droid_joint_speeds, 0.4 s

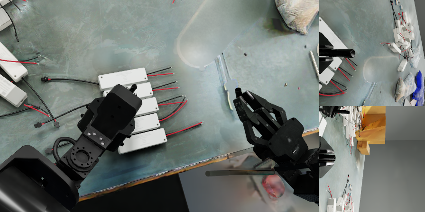R joints 45 -59 29 -115 -15 -41 -26, 258 -189 159, 89 45 -3, 45 -90 0, 12. L joints 8 43 -41 -129 27 34 5, 325 10 78, 55 -65 -52, -76 -65 0, 12. Camera 188 170 719, 16 -32 -93, -26 -92 28

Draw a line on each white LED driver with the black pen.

[0.00, 0.00, 0.00, 0.00, 0.00, 0.00, 0.00, 1.00, 0.05, -0.01, 0.11, -0.15, 0.02, 0.16, -0.01, 1.00]
